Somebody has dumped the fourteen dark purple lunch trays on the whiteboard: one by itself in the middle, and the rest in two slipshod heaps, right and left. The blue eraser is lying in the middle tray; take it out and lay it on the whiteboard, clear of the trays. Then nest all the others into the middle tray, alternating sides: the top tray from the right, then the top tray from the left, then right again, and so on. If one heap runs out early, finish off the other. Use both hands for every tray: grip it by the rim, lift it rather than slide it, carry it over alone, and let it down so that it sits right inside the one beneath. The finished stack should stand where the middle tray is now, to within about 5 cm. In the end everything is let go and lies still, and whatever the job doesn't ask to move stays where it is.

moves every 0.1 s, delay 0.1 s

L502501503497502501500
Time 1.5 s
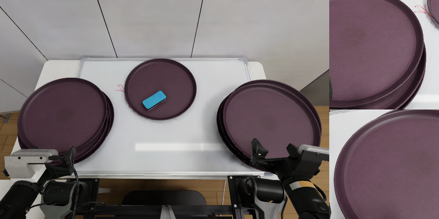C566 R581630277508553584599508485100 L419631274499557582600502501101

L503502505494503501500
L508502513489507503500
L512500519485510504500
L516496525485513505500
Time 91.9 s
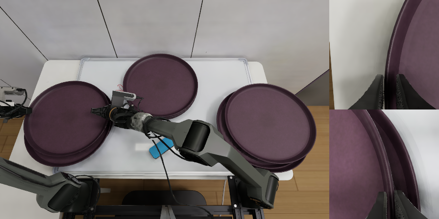C566 R439678325450574545585551510006 L355674325516590542599487491010

hold
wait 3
R501492501 L501493500
R501485501 L501485500
R502473501 L501475500
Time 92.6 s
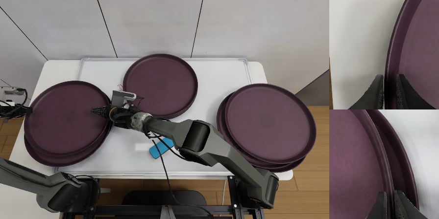C566 R440678326451575545586551509006 L355674325516589542599486492010

R502461500500499499495 L500465500500500499492
R509457504501498498495 L508464504
R517459507 L515467507501501498492
R532470514501497498495 L531477514501500498492
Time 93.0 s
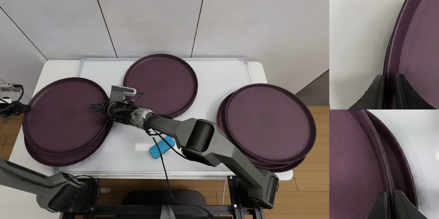C566 R442670327454576545587548509006 L358668326518589541598483493009

R543479519501497499495 L543484518
R551486525501495500495 L551489521502498500492
R555491530502494501495 L555490522502496501492
R553492531503494502495 L554490522503496502492
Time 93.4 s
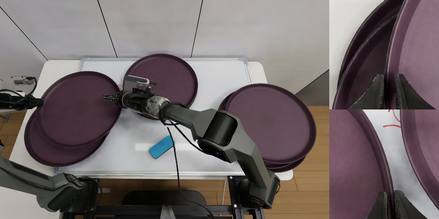C566 R458665334456579543589545510006 L373665331521589540598479494009

R550492530503494502495 L551489521503495502492
R546491528504494502495 L545489520503495502492
R542491527504494502495 L541489518503495502492
R540491526504494503495 L540490518503495503492
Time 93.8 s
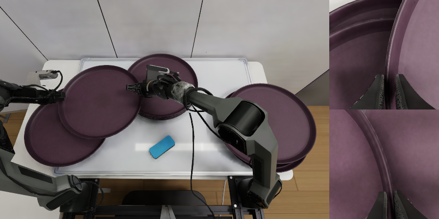C566 R477665345455579541589544513006 L393665336520589540598478499009

R540491526503494502495 L540490518503494503493
R544491528504494502495 L544489520504494503493
R547490529504493502495 L547489521504494502493
R550490529503493502495 L550489522504494502493
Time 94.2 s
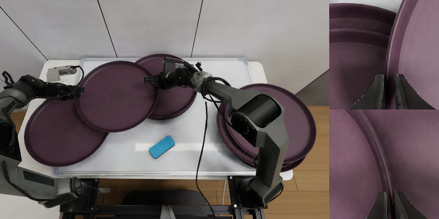C566 R494666354452579538588545518006 L410665341517590541598479504009

R550489529503493501495 L551489523504494502493
R549489528503494501495 L550488525505494502493
R548488529503494502495 L549487527505494502493
R550489530503495502495 L550488531505495501493
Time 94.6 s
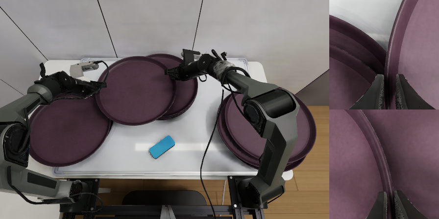C566 R513666363450579535586545523006 L430665345515590541597479510009

R552491530503495502495 L552489532505496501493
R547494525503496502495 L547493531505497501493
R540497521503497502495 L541496529505498501493
R526504514502498502495 L526504523504498501493
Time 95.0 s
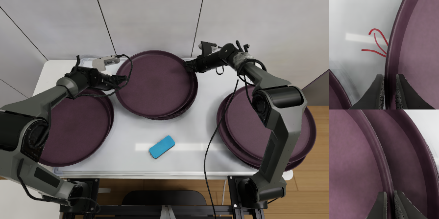C566 R531666373448579534585545527006 L449665352513590542597480513009

R514510509502498502495 L515510519504499501493
R503513505502498502495 L504512515504499501493
R497512503502499502495 L497511514504500501493
R494504502502499502495 L494504513504500501493
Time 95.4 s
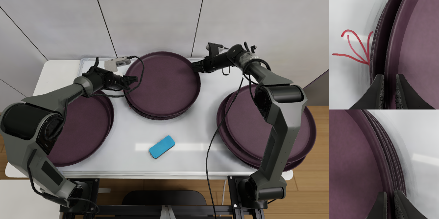C566 R538672375448579533585545527006 L456671354513590542597480513009

R494498501502499502495 L494499512504500501493
R494498499 L494496510504500501493
R494498499 L494496510503500501493
R494498499 L494496510503500501493
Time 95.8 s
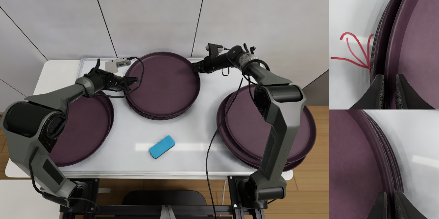C566 R538672376448578534585545528006 L456672355513589543597480513009

R494498499 L494496509503500501493
R495498499 L495496509
R496498499 L496496507
R496498498 L497496505
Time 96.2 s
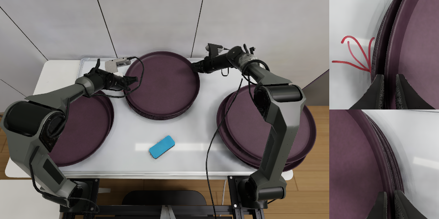C566 R538673377447577535585545528006 L456672356513589544597480512009

R497498498 L497496504
R497498498 L498497503
R497498498 L499498502
R498499498 L499498502
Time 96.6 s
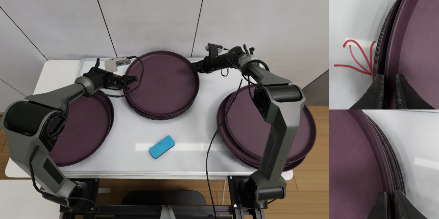C566 R538673377447577536585546527006 L455672357512589545597481511009

R498499498 L500499501
R498499498 L500499501
R499499499
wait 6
R499499499500499500520 L500499501500499500520
R499500499500499500520 L500499500500499500520
R500500501500501500513 L502500499500501501514
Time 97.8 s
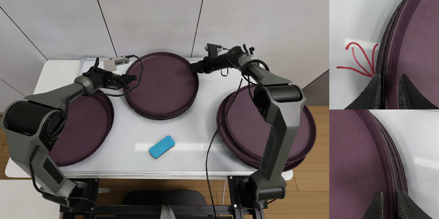C566 R536672375446577534584545531017 L454671358512588546597480515020

R505502506499506501500 L503504494499504502500
R506503506499506501500 L504504494499504502500
R506503505499505501500 L504504494499503502500
R505503505500504501500 L503503495499502501500
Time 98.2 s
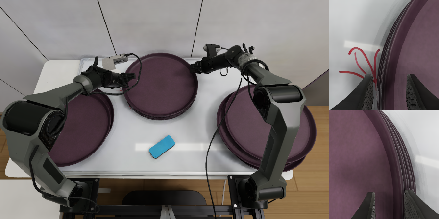C566 R536671374445577533583545532024 L454671359511588547597480515027

R505503504500503500500 L501502496
R504503503 L500501498
R502503502
R501503501
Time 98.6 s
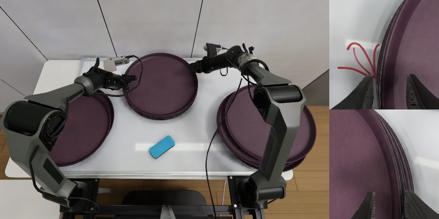C566 R536671375446577534584545530024 L454672357511588546597481513027

R501502500
hold
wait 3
R502490499 L500491499
R504480498 L499481497
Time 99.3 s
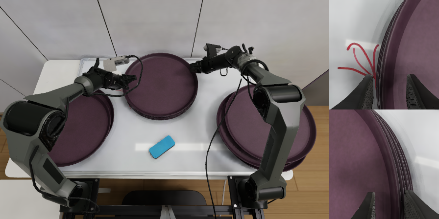C566 R536672375446577534584546530024 L454671357511588546597481513027

R512466492 L505469493
R519454486 L511460489499501500500
R536460474500501498500 L531464484499502498500
R550472463499502497500 L546472480499502497500
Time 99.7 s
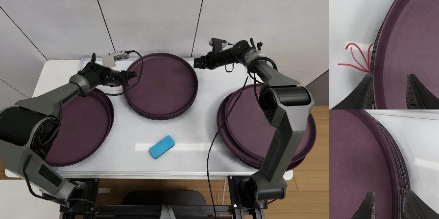C566 R541662374447577536584545528024 L457661356512587547597480511027

R562490455497504495500 L561486478500503495500
R568500452497504493500 L567494477500503494500
R569503451498505492500 L569497478502504493500
R569503450498506492500 L571498480503505492500
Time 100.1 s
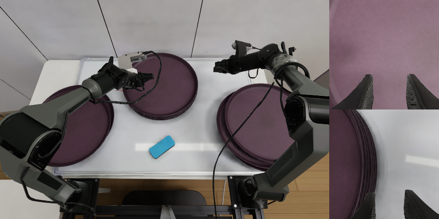C566 R562656362453579539588542521024 L477656348520586547597475506027

R569502451498507491500 L573500482503506491500
R569502451498507490500 L573500482504507490500
R569502451497507490500 L573500482504508490500
R569502450497508490500 L574499482504508490500
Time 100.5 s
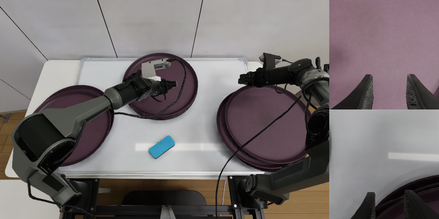C566 R589656346467584543594532508024 L505655340534581548593464495027

R568502450497508491500 L574499482504508490500
R567502449497507491500 L574499481504507490500
R566502449497506491500 L573499481504507490500
R565502449496506492500 L573499481504506491500
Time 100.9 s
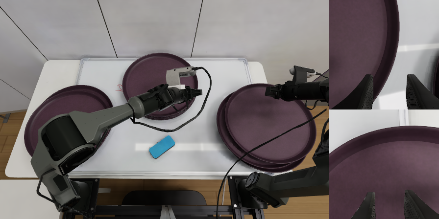C566 R614656331482588545597522496024 L529655333547574548588454484027

R564502449496505493500 L573500481503505492500
R564501450497503494500 L572501480503505493500
R561501454498501496500 L566508482502503495500
R557504458498500497500 L558516484501502498500
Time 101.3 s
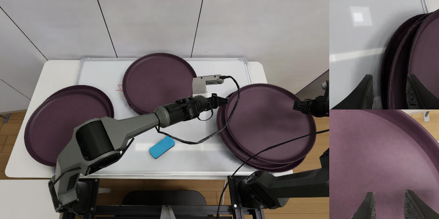C566 R635656317492589544598515488024 L552655327557567547582447477027

R539509468498498499500 L537523491
R525512477498497500500 L519527496
R509510487498497502500 L505520501
R501506494498497502500 L500511504
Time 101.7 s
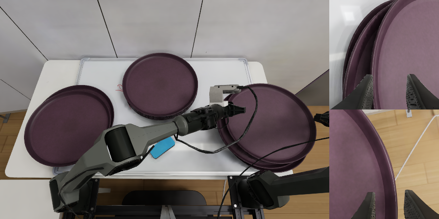C566 R650659307495590544598512486024 L565661322559566546580446474027

R496502498499497502500 L499504504
R496501498499497501500 L499501503
R495502498499498501500 L499502503
R495502498 L499502503
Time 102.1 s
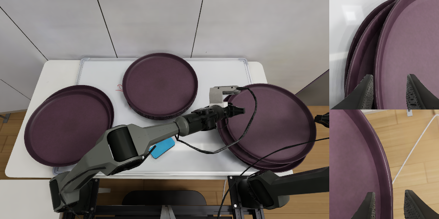C566 R651659307495590544598513487024 L565662323559566547581446475027

R496502498 L499503502
R496502498 L498503501
R497501499 L499503501
R498501499
